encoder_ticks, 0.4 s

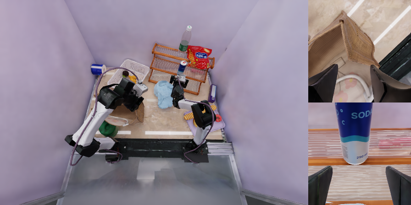R joints 25 112 59 63 42 -8, 514 -192 199, 95 -30 12, -31 -95 2, 80. L joints -36 77 100 -79 6 10, 215 138 300, 39 -40 -83, -72 -69 -1, 47. Camera -108 49 967, 45 -4 -89, 0 -100 5
2338,3323,2723,2767,2529,1954,80,1634,2923,3181,1150,2118,2162,47

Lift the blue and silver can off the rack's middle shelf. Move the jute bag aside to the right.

2329,3347,2759,2755,2519,1956,80,1637,2923,3153,1183,2099,2129,46
